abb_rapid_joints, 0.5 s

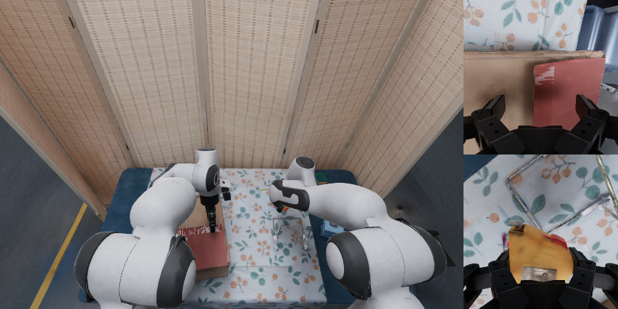R joints -4 8 10 -132 4 143 82, 531 -179 157, 5 7 -100, -84 55 0, 63. L joints 4 1 -14 -128 -7 103 25, 393 145 218, -46 -5 -89, -87 -20 46, 85. Camera -50 63 1132, 68 0 -74, 2 -100 1
T_ROB_R: MoveAbsJ [-3.7,8.1,10.2,-132.2,3.8,143.4,81.8], vmax, fine, tool0;
T_ROB_R: g_MoveTo 62.9;
T_ROB_L: MoveAbsJ [3.6,1.3,-14.4,-127.9,-7.4,102.6,25.3], vmax, fine, tool0;
T_ROB_L: g_MoveTo 85.0;

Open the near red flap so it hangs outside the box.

T_ROB_R: g_MoveTo 50.0;
T_ROB_L: MoveAbsJ [3.5,1.8,-14.3,-126.6,-10.2,99.7,28.2], vmax, fine, tool0;
